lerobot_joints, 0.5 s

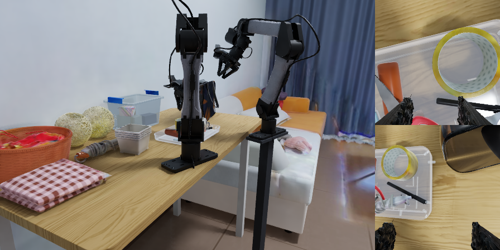R joints -9 70 79 -81 -26 -20, 242 -190 249, 34 40 -85, 31 -90 -30, 60. L joints -44 85 65 -54 -14 -46, 255 44 124, 37 -1 -93, 6 -100 3, 37. Camera -598 780 349, 72 -64 -26, -67 -75 0
{"right_j1.pos": -8.8, "right_j2.pos": 70.0, "right_j3.pos": 79.4, "right_j4.pos": -81.1, "right_j5.pos": -26.1, "right_j6.pos": -19.7, "right_grip.pos": 64, "left_j1.pos": -43.6, "left_j2.pos": 84.5, "left_j3.pos": 64.6, "left_j4.pos": -53.7, "left_j5.pos": -14.5, "left_j6.pos": -46.0, "left_grip.pos": 40}

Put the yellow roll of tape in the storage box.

{"right_j1.pos": -9.1, "right_j2.pos": 71.3, "right_j3.pos": 79.3, "right_j4.pos": -83.7, "right_j5.pos": -28.0, "right_j6.pos": -20.8, "right_grip.pos": 65, "left_j1.pos": -44.1, "left_j2.pos": 85.1, "left_j3.pos": 64.1, "left_j4.pos": -53.7, "left_j5.pos": -15.6, "left_j6.pos": -46.5, "left_grip.pos": 40}
